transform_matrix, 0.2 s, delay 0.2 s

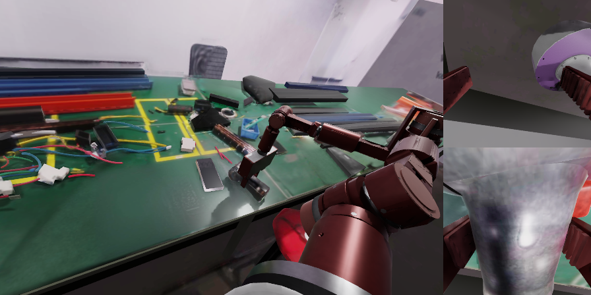R 307 -671 27, -1 0 -100, -15 -99 0, 57. L 318 414 -31, -31 1 -95, 0 -100 -1, 92. Base. Head -54 46. Camera 160 -42 633, 35 -71 -61, -77 -59 24
right matrix: 0.988 -0.153 -0.006 0.307 -0.153 -0.988 0.002 -0.671 -0.006 -0.001 -1.000 0.027; gripper: 0.057
left matrix: 0.950 0.000 -0.312 0.318 0.005 -1.000 0.014 0.414 -0.312 -0.015 -0.950 -0.031; gripper: 0.092
base: 0.000 0.000 0.000
head: -0.943 0.800

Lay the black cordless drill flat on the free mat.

right matrix: 0.988 -0.155 -0.020 0.303 -0.155 -0.988 -0.002 -0.672 -0.020 0.005 -1.000 0.060; gripper: 0.017
left matrix: 0.950 0.000 -0.313 0.318 0.005 -1.000 0.014 0.414 -0.312 -0.015 -0.950 -0.031
